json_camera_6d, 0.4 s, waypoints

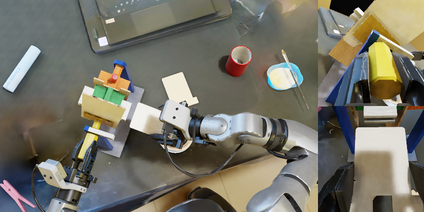R -5 39 853, -79 -7 61, 31 -90 30, 64. L -158 86 814, 30 -91 30, 81 7 -59, 26. Camera 979, 0 -30 -95
{"right": {"position": [-0.005, 0.039, 0.853], "rotation": [-0.526, -0.427, -0.735, 0.309, -0.902, 0.303], "gripper": 0.064}, "left": {"position": [-0.158, 0.086, 0.814], "rotation": [-0.510, -0.418, -0.752, 0.807, 0.072, -0.587], "gripper": 0.026}}

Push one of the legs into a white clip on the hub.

{"right": {"position": [-0.013, 0.035, 0.852], "rotation": [-0.528, -0.427, -0.734, 0.312, -0.901, 0.300], "gripper": 0.023}, "left": {"position": [-0.159, 0.086, 0.814], "rotation": [-0.504, -0.415, -0.758, 0.807, 0.086, -0.584], "gripper": 0.000}}
